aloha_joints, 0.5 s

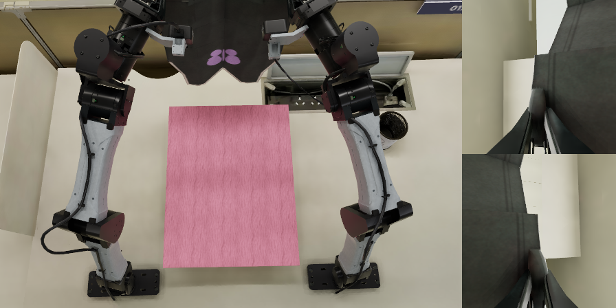R joints 16 113 136 -8 -13 -96, 520 -117 582, 83 48 26, -31 1 95, 11. L joints -16 113 137 -5 16 96, 515 118 596, 81 -51 31, 36 0 -93, 12. Camera 9 8 1126, 31 -1 -95, -3 -100 0
[-0.277, 1.979, 2.396, -0.093, 0.272, 1.670, 0.12, 0.287, 1.972, 2.380, -0.134, -0.230, -1.669, 0.12]

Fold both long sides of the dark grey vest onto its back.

[-0.348, 1.503, 1.769, -0.146, 0.194, 1.623, 0.00, 0.376, 1.491, 1.746, -0.139, -0.138, -1.632, 0.00]
